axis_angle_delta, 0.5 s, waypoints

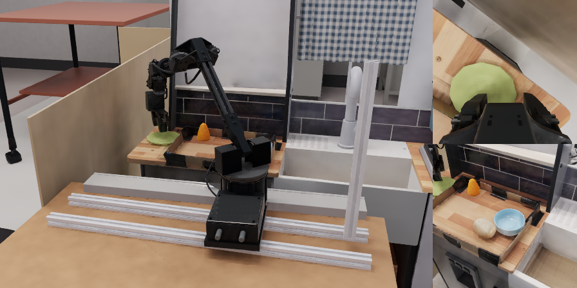R 367 287 33, 1 2 -100, 82 58 2, 49. Camera -806 -104 483, 91 18 -38, 19 -98 0

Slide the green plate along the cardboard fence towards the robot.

position: -0.1 -0.1 -1.6; rotation: -0.56 0.71 0.42 0.9; gripper: 4.8
